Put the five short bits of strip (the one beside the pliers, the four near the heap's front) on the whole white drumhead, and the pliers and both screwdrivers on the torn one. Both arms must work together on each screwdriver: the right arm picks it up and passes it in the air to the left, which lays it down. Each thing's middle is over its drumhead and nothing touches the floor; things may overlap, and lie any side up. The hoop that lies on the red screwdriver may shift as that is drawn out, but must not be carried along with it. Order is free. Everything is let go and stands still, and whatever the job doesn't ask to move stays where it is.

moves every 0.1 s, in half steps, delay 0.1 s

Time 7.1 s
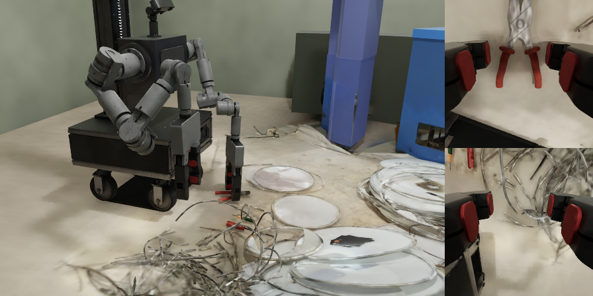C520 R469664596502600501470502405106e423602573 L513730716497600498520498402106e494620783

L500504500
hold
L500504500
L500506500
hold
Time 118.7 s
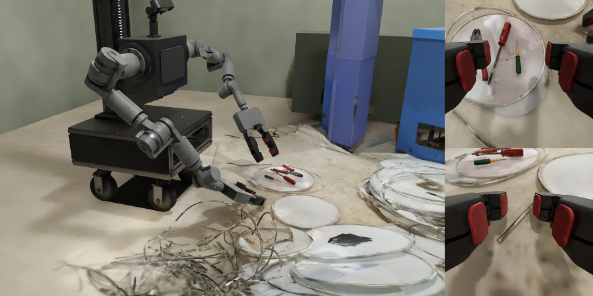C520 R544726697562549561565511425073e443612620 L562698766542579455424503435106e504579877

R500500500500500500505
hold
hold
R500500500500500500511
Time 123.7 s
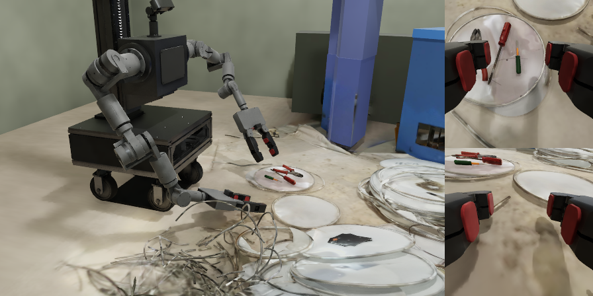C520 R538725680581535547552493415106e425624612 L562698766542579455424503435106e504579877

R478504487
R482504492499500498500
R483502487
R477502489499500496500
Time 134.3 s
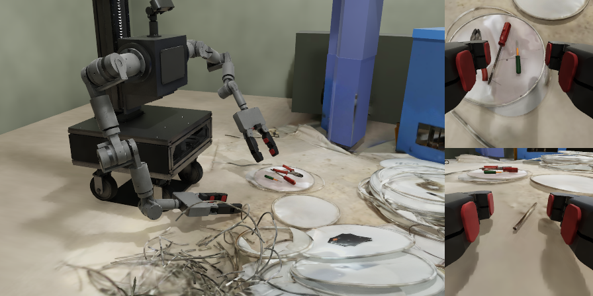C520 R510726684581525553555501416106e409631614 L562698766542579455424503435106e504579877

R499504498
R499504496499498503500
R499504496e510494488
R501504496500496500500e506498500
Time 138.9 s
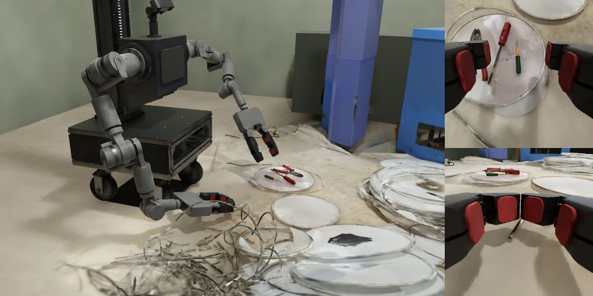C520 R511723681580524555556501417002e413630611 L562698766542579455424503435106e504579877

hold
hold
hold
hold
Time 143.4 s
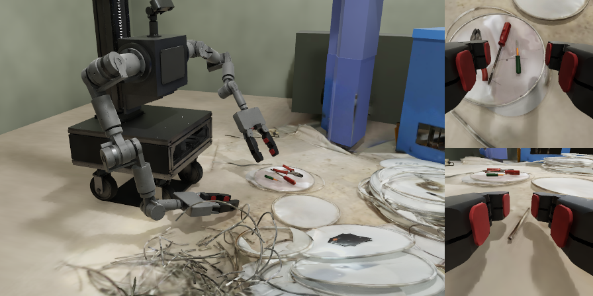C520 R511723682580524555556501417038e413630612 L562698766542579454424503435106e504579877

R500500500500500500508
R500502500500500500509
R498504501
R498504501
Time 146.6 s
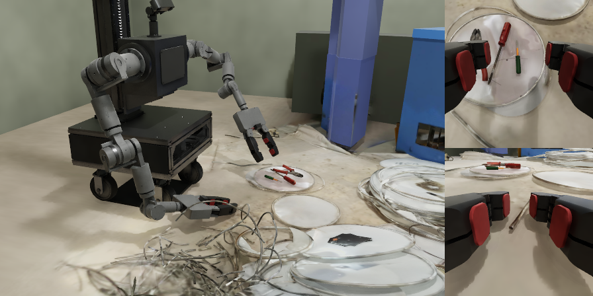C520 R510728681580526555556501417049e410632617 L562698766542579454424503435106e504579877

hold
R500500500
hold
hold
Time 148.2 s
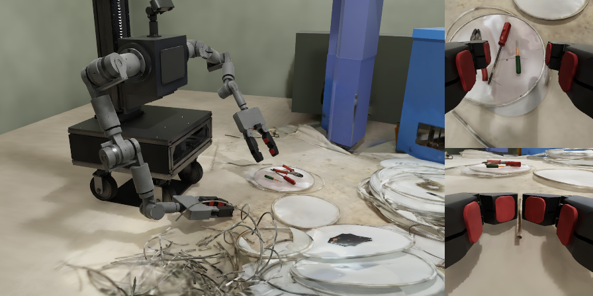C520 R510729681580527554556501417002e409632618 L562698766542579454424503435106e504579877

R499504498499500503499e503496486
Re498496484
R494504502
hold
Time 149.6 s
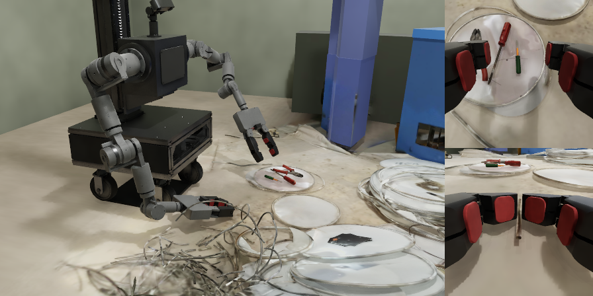C520 R510730681579528554556501417002e411632616 L562698766542579454424503435106e504579877

R501490502501500497500e498500501
R501484502e493502505
R529476498503502497500
R555472493504504494500e514498516
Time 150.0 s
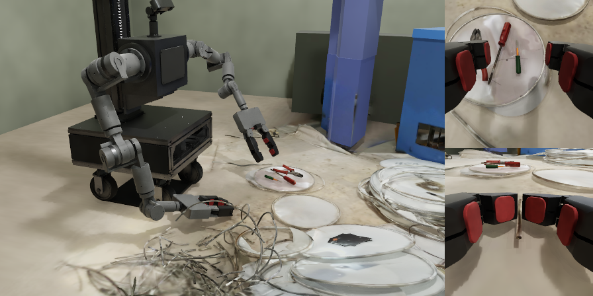C520 R511728681580527554556502417002e413630613 L562698766542579454424503435106e504579877

R576470488500510500500
R588468484497514503500e561462444
R596464483494514508500e557452435
R597470480491514516500
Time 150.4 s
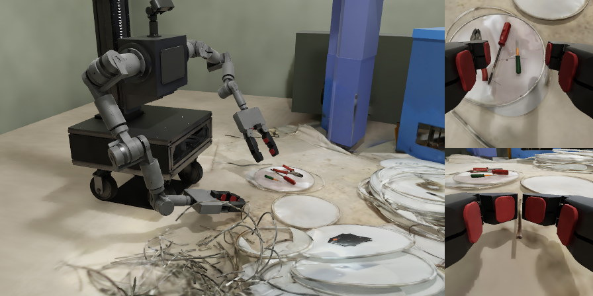C520 R529722678584530546548501412002e423623608 L562698766542579454424503435106e504579877

R603466478489514523500
R605468477487514528500
R605474479490510525500
R604482482492508520500
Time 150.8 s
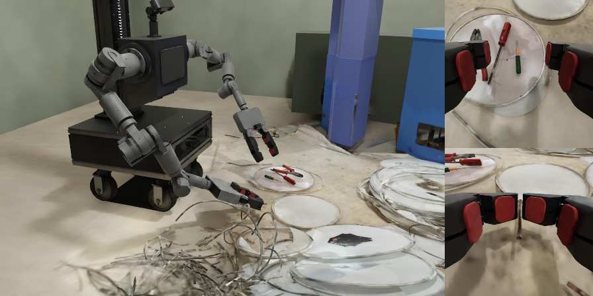C520 R551718671580550533537502407002e436611600 L562698766542579454424503435106e504579877

R600490488493506515500
R598494490496504512500
R582500498496502508500
R568508499496500506500
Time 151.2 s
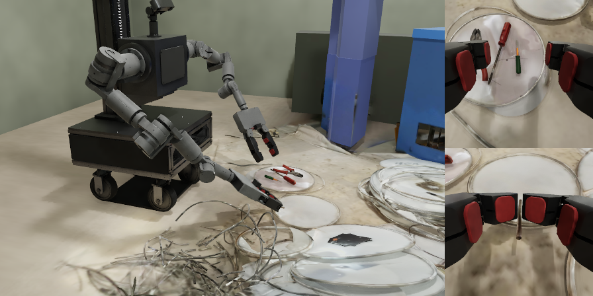C520 R572719666576559526531502405002e447604611 L562698766542579454424503435106e504579877

R544518510
R538526512497498503499e521498637
R527516511e507504604
R524498513e501504563
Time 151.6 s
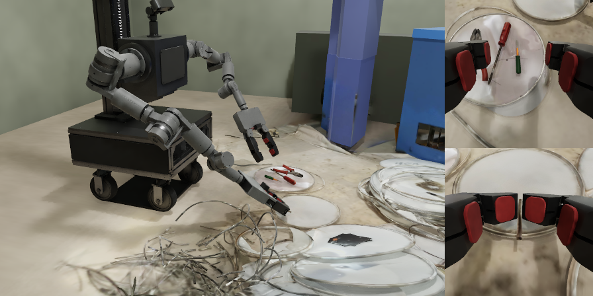C520 R577724667574562525531502405002e451603625 L562698766542579454424503435106e504579877

R511494513e500502523
R500498506
R497500503
hold
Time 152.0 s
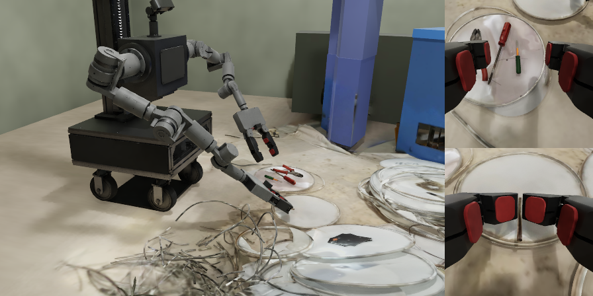C520 R578723669575561526532501405002e451603630 L562698766542579454424503435106e504579877

hold
hold
R498498501498498501540
R498496501498498501540
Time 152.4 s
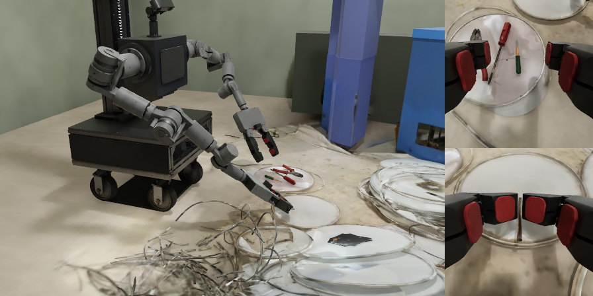C520 R577723669574562526533501406008e452602629 L562698766542579454424503435106e504579877

R500490500500500500536
R500484500
R472472493502498495505
R446462485503494490510
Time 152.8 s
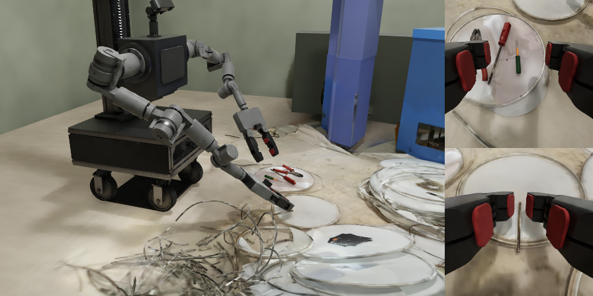C520 R576720669575561527534500406048e450602621 L562698766542579454424503435106e504579877

R413460493505496485505e395568338
R391456503505496479500e378574355
R376460498509496471500e369576383
R368474488509498467508e375572419
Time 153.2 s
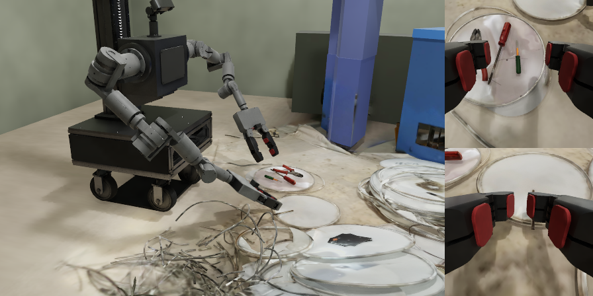C520 R556716674579550535539502408045e437611604 L562698766542579454424503435106e504579877

R385512486511498471508
R392522496513494470500
R399512490511496473500
R393516481510498480511
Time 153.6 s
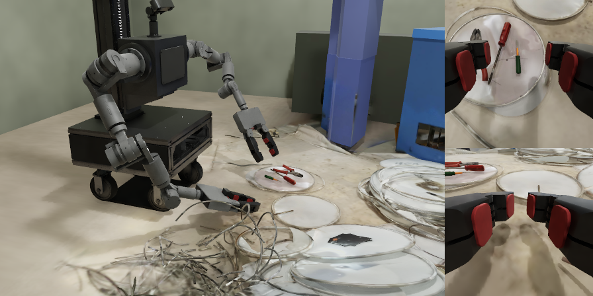C520 R531722668587531539541500409049e417624602 L562698766542579454424503435106e504579877

R401508467505504485500
R404508456503508490500
R408502444502514495540
R410496439500516500540
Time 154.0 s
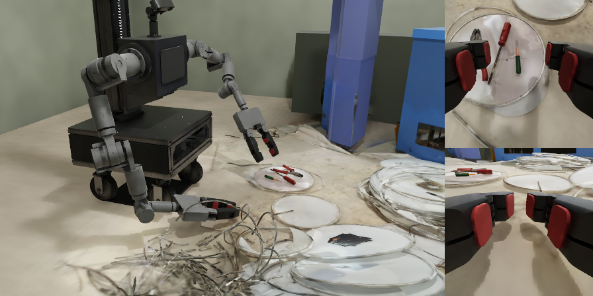C520 R507724659591523534535501406072e400631606 L562698766542579454424503435106e504579877

R412496432501518502532
R415496428503518501540
R417496430510518503508
R417496430512518504500
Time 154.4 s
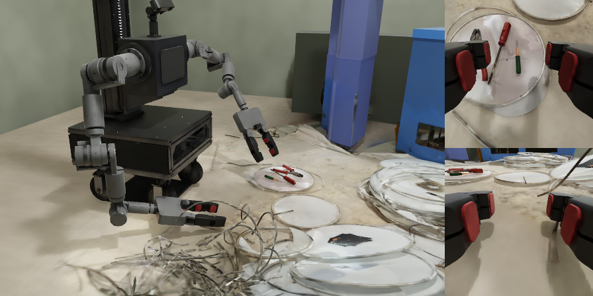C520 R491723647594524524524505403103e389631601 L562698766542579454424503435106e504579877

R431494431513512506500
R445494435513508508500
R463492439509504507500
R475490443507500508500
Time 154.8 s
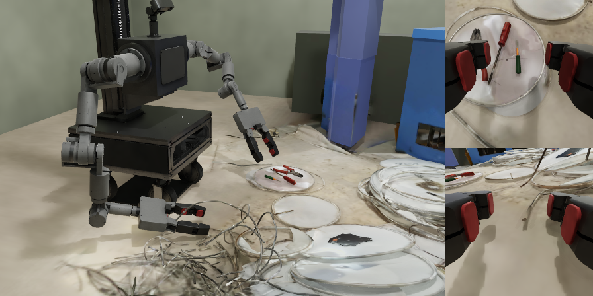C520 R477723633594528520516516403106e382628593 L562698766542579454424503435106e504579877

R490492467504500505500
R503496486
R506496498
R506496498
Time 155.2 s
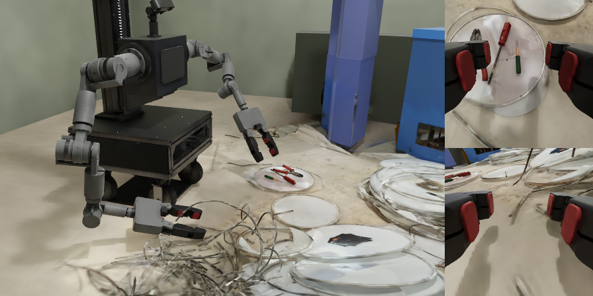C520 R476722628593530521516518403106e381624587 L562698766542579454424503435106e504579877

R506496498
R506496498
R504496499
hold
hold
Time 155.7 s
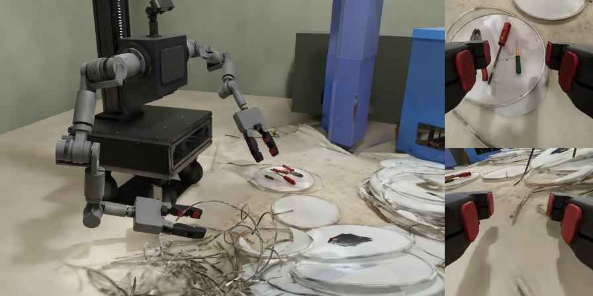C520 R476722629593529521516518403106e381624588 L562698766542579454424503435106e504579877

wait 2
R502502499
R502504499502500499500
R502504499
R504504501504500499500
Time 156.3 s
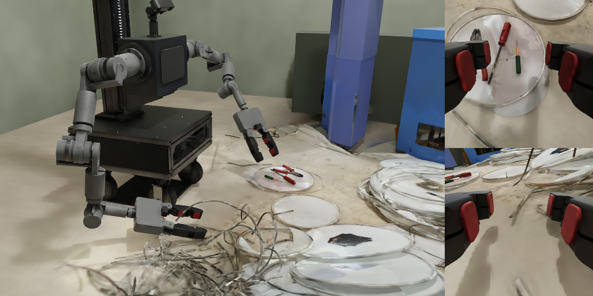C520 R477722628594529521516519403106e381625589 L562698766542579454424503435106e504579877

R504504501
hold
R501502502
R500504500
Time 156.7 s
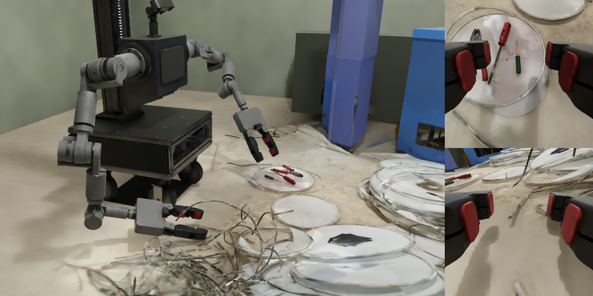C520 R477723628594528521516519403106e382626590 L562698766542579454424503435106e504579877

hold
R500504500
hold
R500502500
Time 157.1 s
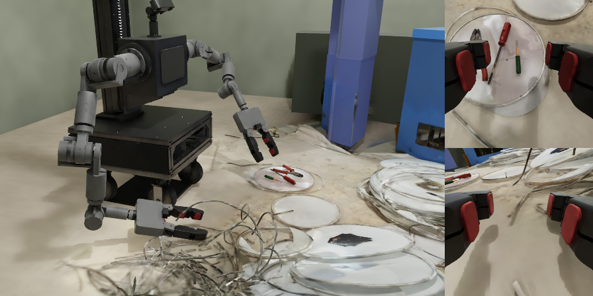C520 R477723628594528521516519403106e382626591 L562698766542579454424503435106e504579877

R500504500
R500504500
R502502499
R500504500
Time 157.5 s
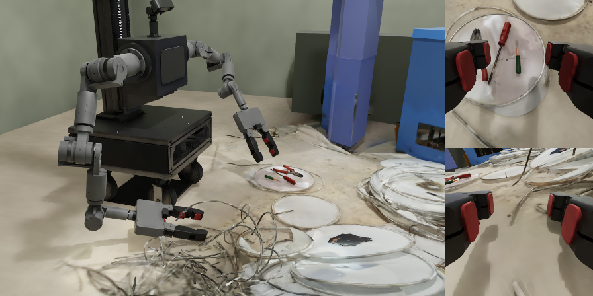C520 R477724628594528521516519403106e382627592 L562698766542579454424503435106e504579877

R500504500
R500500500
hold
hold
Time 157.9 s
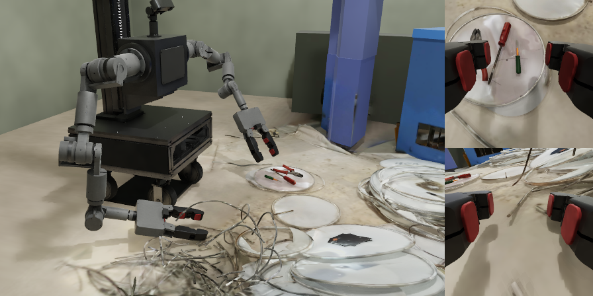C520 R478724628594527521516519403106e382627592 L562698766542579454424503435106e504579877

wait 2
R500502500
R500504500
hold
R500502500
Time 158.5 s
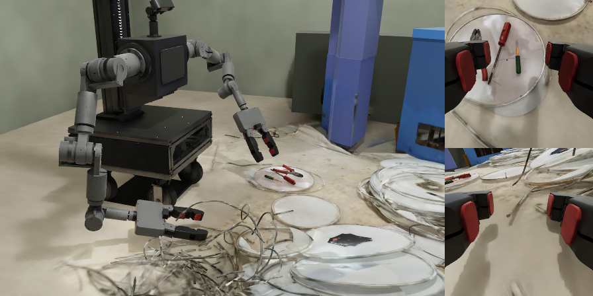C520 R478724628594527521516519403106e382627592 L562698766542579454424503435106e504579877

R490502508501496502500
R483502517501494502500
R486502515
R485502516501496502500
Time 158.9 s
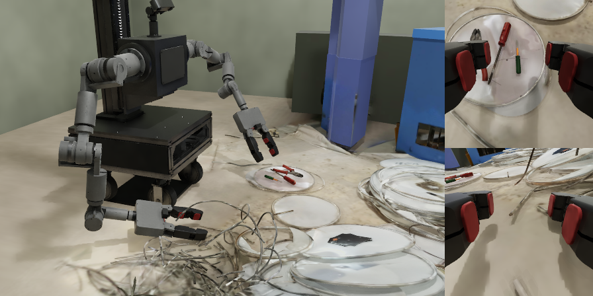C520 R476724629593527523519518403106e382627592 L562698766542579454424503435106e504579877

R481502519501492504500
R484502514501494504500
R484500514503496503500
R480502520503494503500
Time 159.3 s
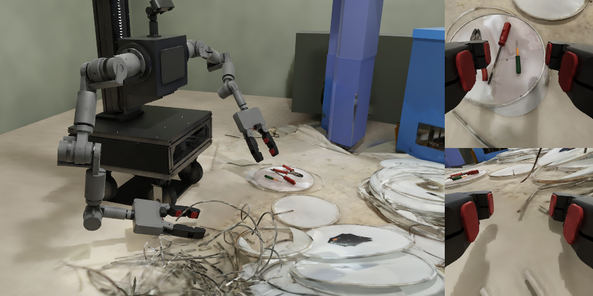C520 R473724634592529528523519404106e381626590 L562698766542579454424503435106e504579877

R485502516
R485502516501496502500
R483502519501494504500
R483504519503494503500
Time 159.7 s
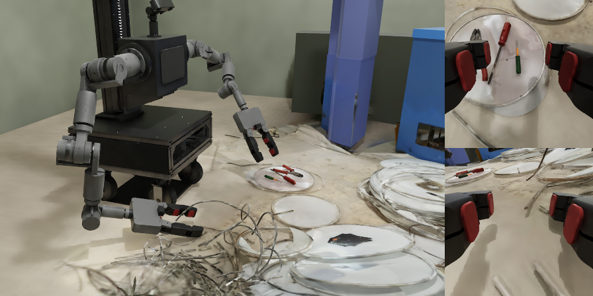C520 R470723637590530531526519405106e381625589 L562698766542579454424503435106e504579877

R486502515
R487502517503496501500
R487504517503494503500
R490502514
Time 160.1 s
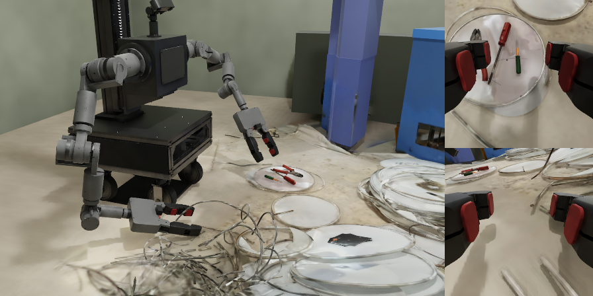C520 R468723638589530534529518406106e381625588 L562698766542579454424503435106e504579877

R490502512503498501500
R490504512
R490502514503498503500
R491502512
